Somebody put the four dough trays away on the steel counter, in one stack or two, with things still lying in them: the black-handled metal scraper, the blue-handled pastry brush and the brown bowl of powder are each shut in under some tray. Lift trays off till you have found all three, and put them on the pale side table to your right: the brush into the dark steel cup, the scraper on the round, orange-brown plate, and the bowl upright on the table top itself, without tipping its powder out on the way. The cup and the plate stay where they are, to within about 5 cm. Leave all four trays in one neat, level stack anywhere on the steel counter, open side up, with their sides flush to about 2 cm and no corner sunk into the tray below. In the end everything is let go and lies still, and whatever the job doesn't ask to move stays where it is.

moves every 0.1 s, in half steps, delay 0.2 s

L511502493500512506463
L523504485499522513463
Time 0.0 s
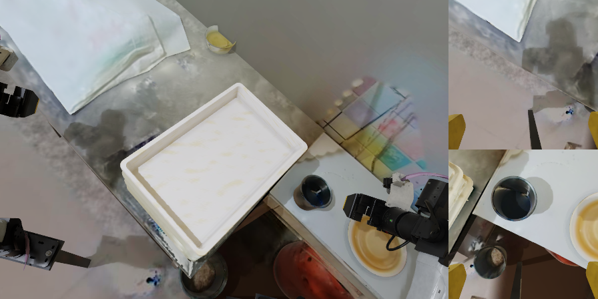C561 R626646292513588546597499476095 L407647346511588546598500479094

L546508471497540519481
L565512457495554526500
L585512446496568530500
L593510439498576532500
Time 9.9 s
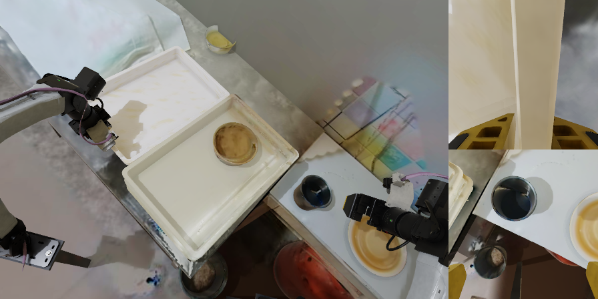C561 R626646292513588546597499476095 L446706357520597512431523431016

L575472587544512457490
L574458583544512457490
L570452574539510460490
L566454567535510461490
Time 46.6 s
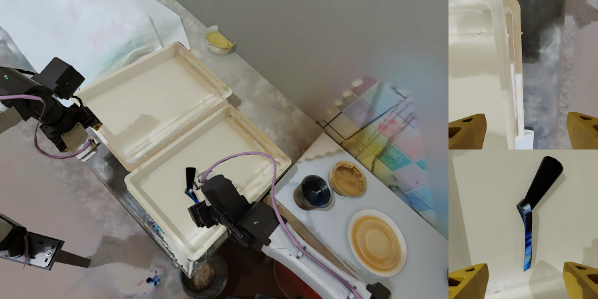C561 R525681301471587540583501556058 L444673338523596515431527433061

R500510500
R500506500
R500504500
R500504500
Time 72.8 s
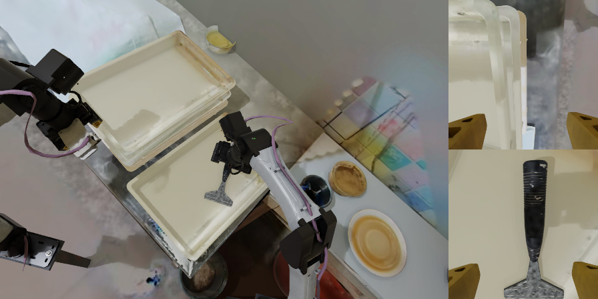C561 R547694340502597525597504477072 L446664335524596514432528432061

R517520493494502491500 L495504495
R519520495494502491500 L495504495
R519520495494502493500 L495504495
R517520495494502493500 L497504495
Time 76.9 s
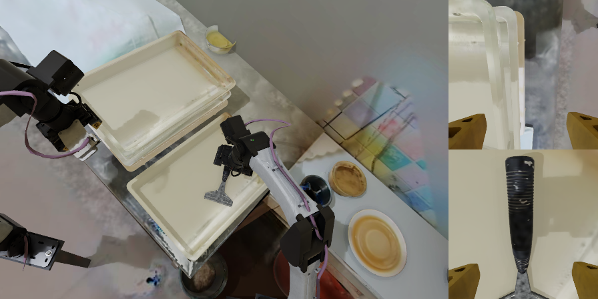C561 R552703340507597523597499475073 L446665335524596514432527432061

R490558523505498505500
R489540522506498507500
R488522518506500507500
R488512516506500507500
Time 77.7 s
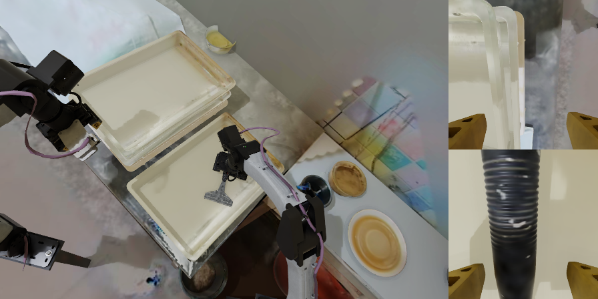C561 R553717342507597522597498476054 L446665335524596514432527432061

R489500507
R488498509505500505500
R488498508503500505500
R489498507
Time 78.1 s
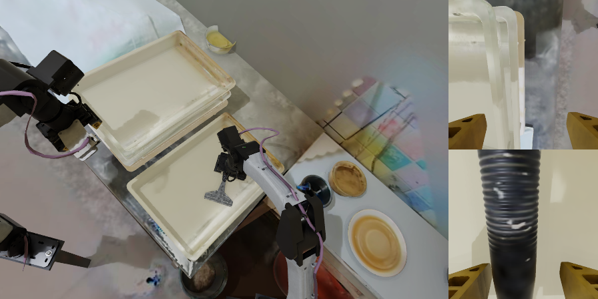C561 R553718341507597522597498476053 L446665335524596514432527432061

R489498507
R488496508503500505500
R488496508503502505500
R488498508503502505500
R489498507
R489496507
R488496508
R486496508503500505460
R482494509506500507460
R482494509506500507466
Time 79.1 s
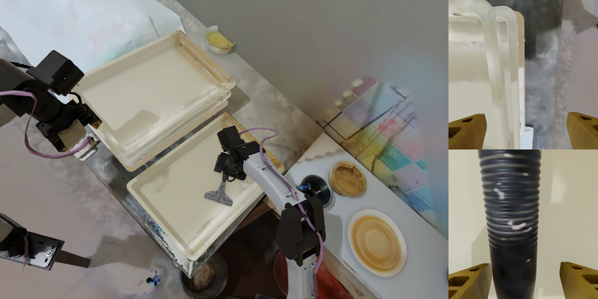C561 R553718342507597522597498476035 L446665335524596514432527432061

R484494509504500507475
R485494506504500507475
R485494504503500505475
R489456497
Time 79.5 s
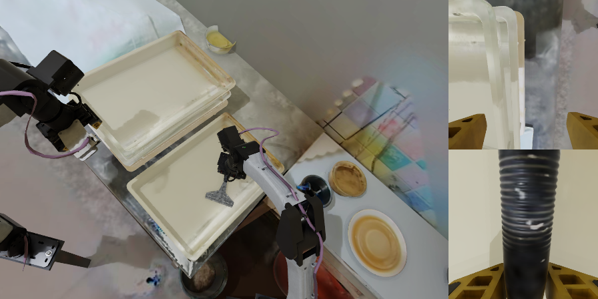C561 R553718342507597522597498476027 L446665335524596514432527432061

R491420488502500506490
R497382480499502504490
R498348478501502504490
R513314480508510508490
R534300472511518509490
R568308459511528509490
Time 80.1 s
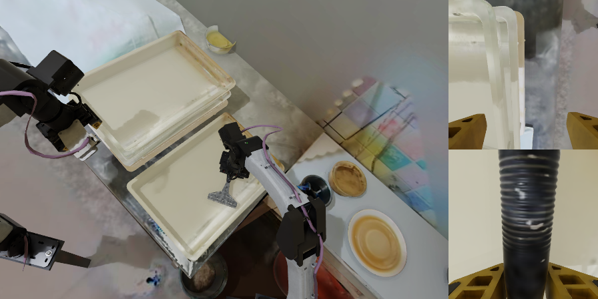C561 R554708339509598517597495476027 L446665335524596514432527432061

R597324451510534508490
R623354440510538506490
R634376435509540504490
R639402431509540504490
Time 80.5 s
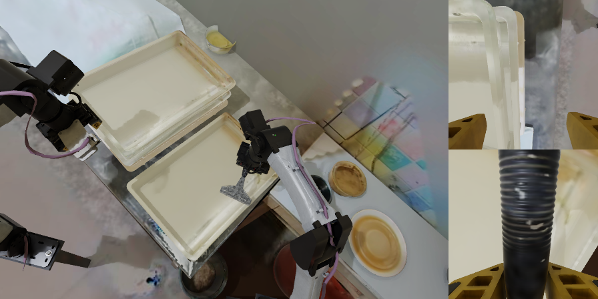C561 R567685334510598518592498462027 L446665335524596514432527432061

R643420432509542504490
R643438440513538503490
R644446449518534504490
R640456452519534503490
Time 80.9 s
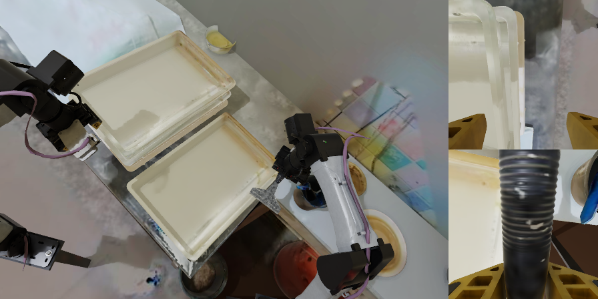C561 R593675324514598515581498442027 L446665335524596514432527432061

R638462458524532504490
R636468459522532504490
R634472460522532506490
R637482463520532505490
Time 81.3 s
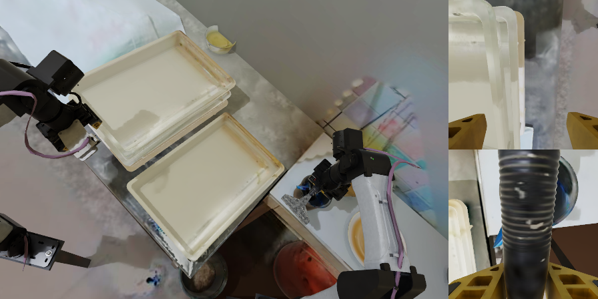C561 R619674313517598513565498424027 L446665335524596514432527432061

R640492464518532504490
R647490468518534499490
R655486475521534494490
R660502477521534492490
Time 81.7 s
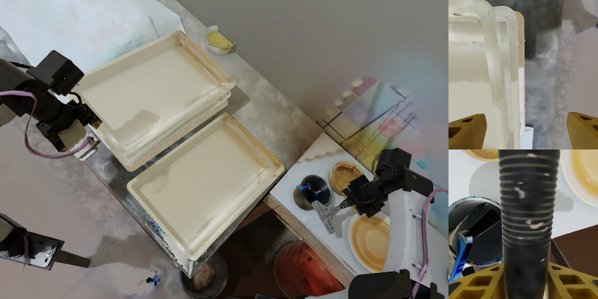C561 R644675302518598510546501411027 L446665335524596514432527432061

R665510480522534490490
R663526483522532488490
R662536485521532486490
R648564487519530487490
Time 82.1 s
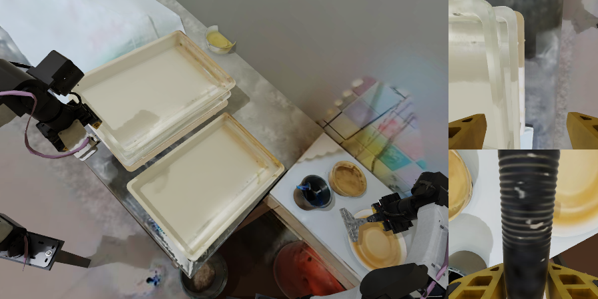C561 R670682292520598506523501403027 L446665335524596514432527432061

R636584488519528487490
R607590498517522485490
R584594504515518488490
R554582514513510488490
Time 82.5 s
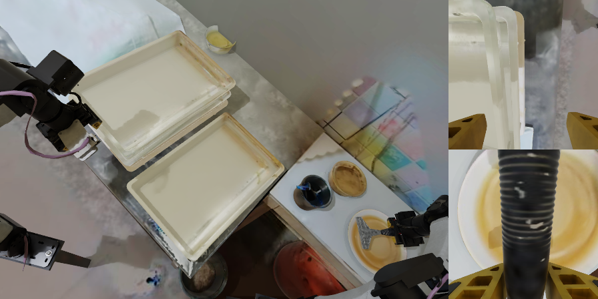C561 R690699284521598503506502400027 L446665335524596514432527432061

R539570521513506488490
R525546522514504490490
R519528524512504491490
R516510522512502491490
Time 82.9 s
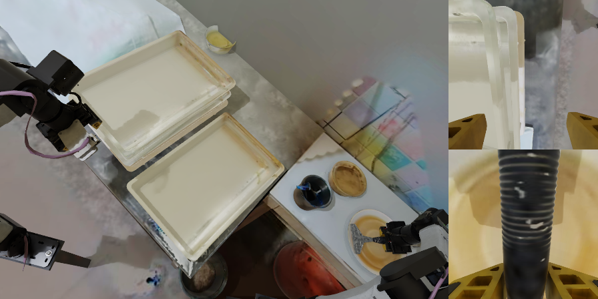C561 R693716281520598501502501400027 L446665335524596514432527432061

R514500521511502493490
R515498517508502492490
R516498514506500492490
R517498508502500491527
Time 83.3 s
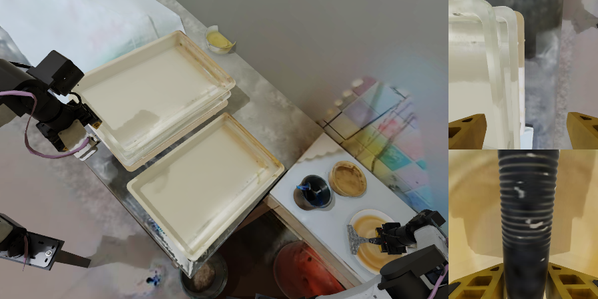C561 R693718281520598501501501400027 L446665335524596514432527432061

R517498502497500490527
R517498502497500490523
R513498503500500494500
R510498508503498495500
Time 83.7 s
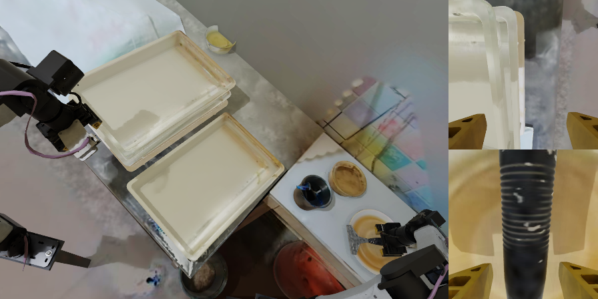C561 R694718281522598500501499400052 L446665335524596514432527432061

R508498508
R508498508
R508498508
R508496508503500495500
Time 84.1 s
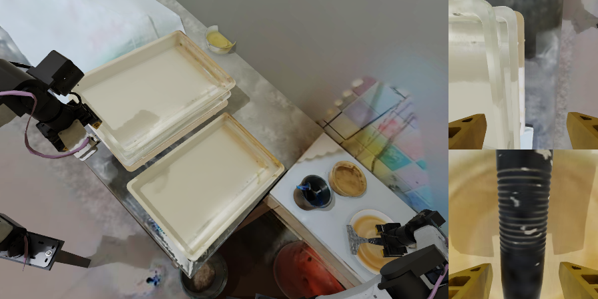C561 R694718281522598499502499400052 L446665335524596514432527432061

R508496508
R508496508
R506498507
R506498507
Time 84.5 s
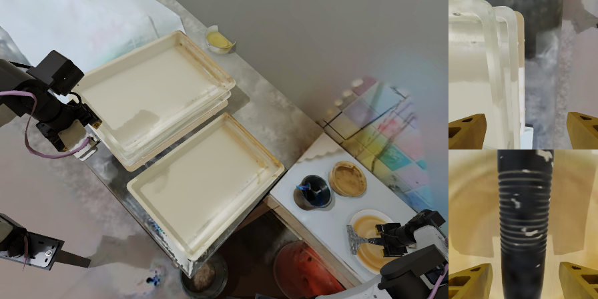C561 R694718281523597499502499400052 L446665335524596514432527432061

R506498507
R506498507
R506498507
R506498507
R506498507
R506496507
R504496507
R503496505
R503498505
R503498505
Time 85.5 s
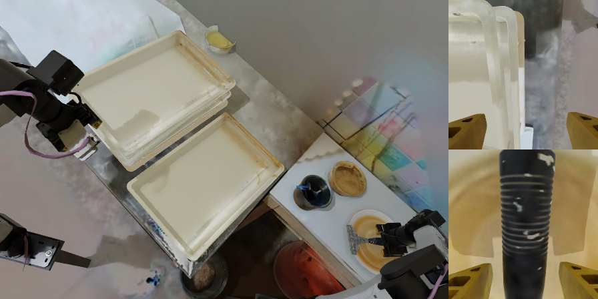C561 R695718281523597500502499400052 L446665335524596514432527432061

R503498505
R502498506
R501496504
R502496506
R502496506
R501496504
R503496503
R488470509505502503500 L508504506509496502500
R473444514508504508500 L516508514516490504500
R462408512508502508500 L546520494515486502500
R461372510510502506500 L573526480515482496500
R460346505508500500500 L597538451512482492500
R453338496506500498500 L609544435511480489500
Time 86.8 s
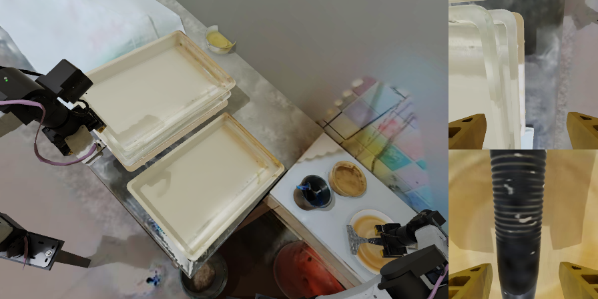C561 R691714280518598499500498400052 L451669331521596517431527432061

R445348482 L616558425508480490500
R441360473499500502500 L622566421506480492500
R443370474500500500500 L624568421506480490500
R451376478 L625572418505482488500
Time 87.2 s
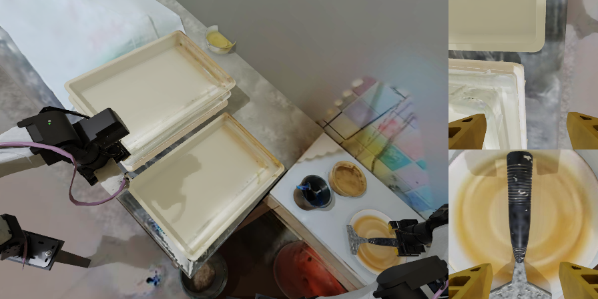C561 R687693279520598500501500400052 L468678315521596518430528434061

R463394487505500495500 L620572422507486486500
R476412496506500492500 L617568429506488484500
R486448495502498493500 L603578458506490484500
R494470493498498494500 L588590480505492486500
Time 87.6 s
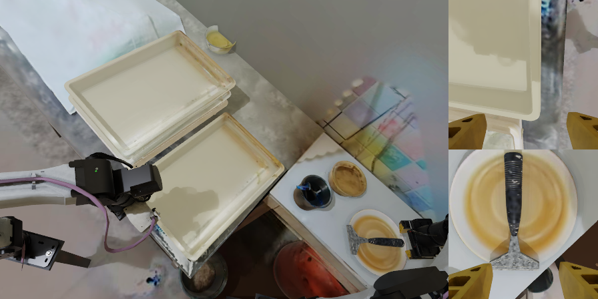C561 R684680276521598501501501400052 L486691298522596518430529435061

R495476495498498494500 L565596495501492489500
R495476497 L556596499500494492500
R494476500 L543578499498496494500
R492476500 L534562495499496496500
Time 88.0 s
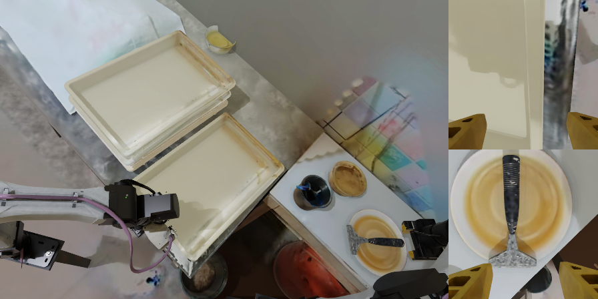C561 R684679276522598499500499400052 L494706294522596518431529434061

R492476502 L525540491497498497500
R492476502 L516530491495498497500
R492476502 L511524493
R492476502 L507524494
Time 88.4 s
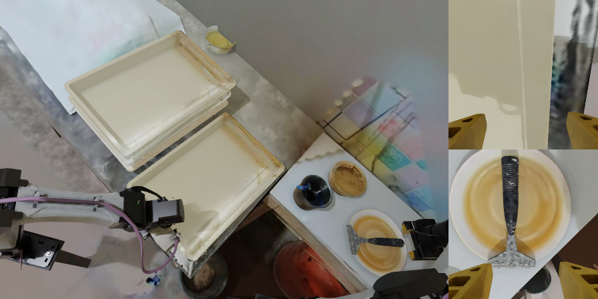C561 R684679275522597499500499400052 L497713294522596518431529434061

R492476502 L504520493496498501477
R492478502 L504514491494498502477
R495478503503498495500 L504512491494498502487
R499478502505500495500 L504512493
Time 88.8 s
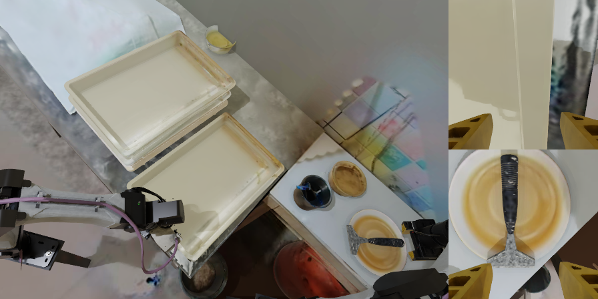C561 R683679275522598499501499400052 L497714293522596517431528434039

R500482500 L505512495
R500484500 L505512495
R500486500 L505512495
R501486502 L505510495
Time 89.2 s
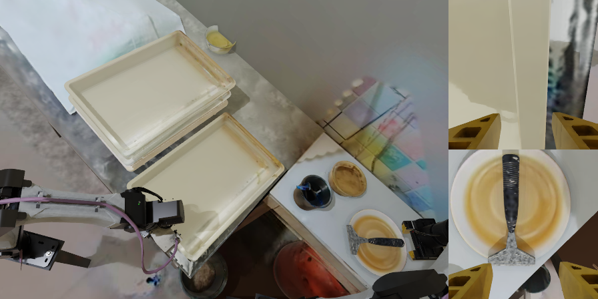C561 R683678276522597499501499400052 L497714293522596516430527434039

R501488502 L505508497
R501488502 L508502498
R501488502 L508498498
R500488500 L508498498
